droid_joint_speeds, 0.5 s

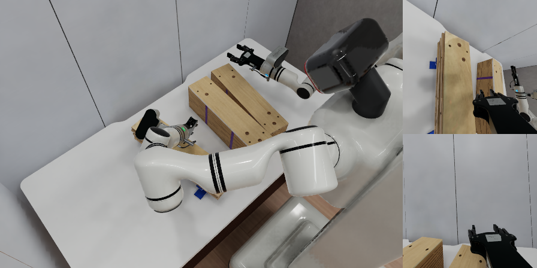R joints 32 117 -126 -20 51 -52 2, 560 -216 167, 99 17 0, 17 -99 -2, 59. L joints -38 -63 150 79 -141 -28 6, 394 159 158, 31 -62 -72, 10 -73 67, 25. Camera -90 553 1032, 42 -38 -82, -67 -74 0

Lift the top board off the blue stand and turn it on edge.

[0.00, 0.00, 0.00, 0.00, 0.00, 0.00, 0.00, 0.00, 0.18, -0.08, -0.15, -0.25, -0.05, -0.23, 0.28, 0.60]
